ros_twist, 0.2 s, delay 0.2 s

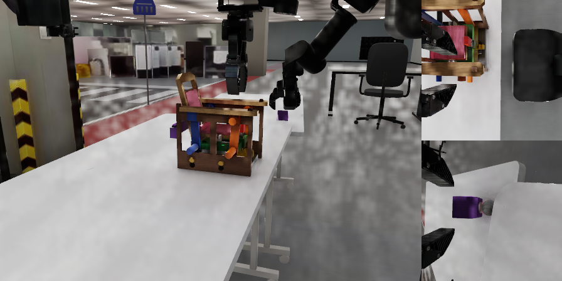R 296 -722 48, 13 -71 -69, 98 19 -2, 70. L 348 32 214, 0 1 -100, 3 100 1, 50. Camera 174 842 318, 27 -92 -27, -96 -28 0

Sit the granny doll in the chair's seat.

right_twist: {linear: {x: 0.018, y: -0.091, z: -0.098}, angular: {x: 0.00, y: 0.00, z: -0.03}}
right_gripper: {position: 0.070}
left_twist: {linear: {x: 0.000, y: 0.000, z: 0.000}, angular: {x: 0.00, y: 0.00, z: 0.00}}
left_gripper: {position: 0.050}
